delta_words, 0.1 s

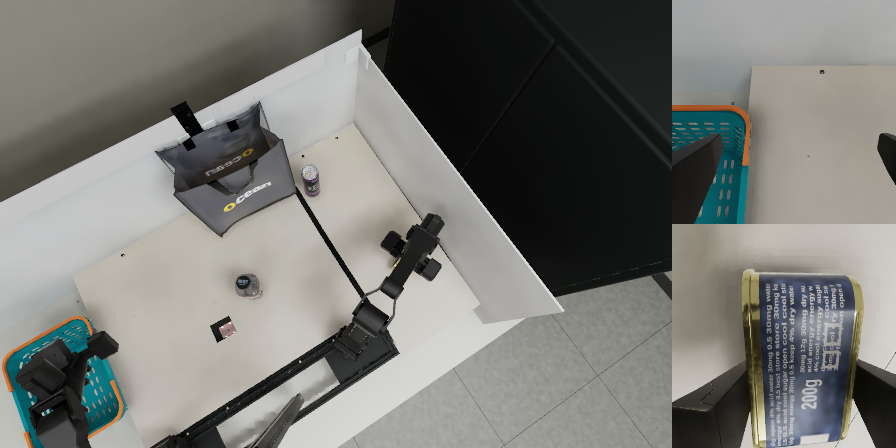R 223 1252 263, 1 100 0, 80 -1 -60, 47. L -633 1024 11, -40 66 63, 85 0 53, 86. Camera 1298, 0 96 29, 100 0 0

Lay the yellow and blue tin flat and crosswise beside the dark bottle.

R left 25 up 28 near 1 tipaway 4 cw 2 tipright 2 close 5 L tipaway 0 open 1
